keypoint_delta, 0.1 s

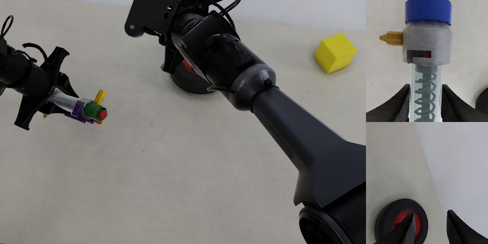R -13 476 472, -24 62 75, 38 -65 66, 33. L -235 624 392, 36 92 12, 41 -27 87, 30. Camera 722, 0 87 49, 100 0 0

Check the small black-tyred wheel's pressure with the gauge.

R508520518489514478523529487 L500500500488508474512492526
